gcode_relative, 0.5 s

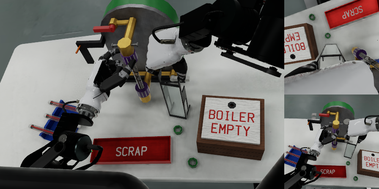R 403 -108 186, -12 3 -99, 26 96 0, 52, tips -42 115 190, -42 183 204, -49 122 151, -69 128 142, -89 134 133. L 441 -9 224, 51 -76 41, 85 53 -7, 36, tips 37 93 198, 40 163 210, 44 111 154, 66 116 149, 87 119 142. Camera 6 -209 714, 53 25 -81, 13 -97 -22

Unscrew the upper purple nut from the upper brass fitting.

T1 G91 G1 X8.4 Y-4.9 Z15.2 A0.3 B0.5 C-12.4 S36.2
T2 G91 G1 X0.0 Y0.0 Z0.0 A0.0 B0.0 C0.0 S22.4
